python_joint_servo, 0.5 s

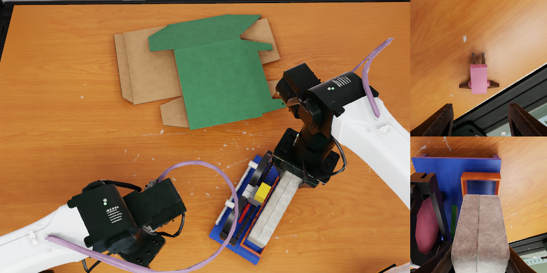R joints 26 94 76 -78 -12 57, 220 -156 124, -18 14 -97, -52 -85 -2, 36. L joints -59 74 52 -67 0 -22, 101 129 90, -1 -1 -100, -61 -79 1, 48. Camera -7 -6 850, 40 2 -92, 0 -100 -2
right.servo_j([0.455, 1.635, 1.321, -1.363, -0.205, 1.001])
right.gripper.move(0.036)
left.servo_j([-1.037, 1.293, 0.915, -1.178, 0.008, -0.381])
left.gripper.move(0.048)

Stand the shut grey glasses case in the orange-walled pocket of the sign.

right.servo_j([0.454, 1.637, 1.320, -1.391, -0.211, 0.985])
right.gripper.move(0.000)
left.servo_j([-1.037, 1.296, 0.915, -1.181, 0.006, -0.381])
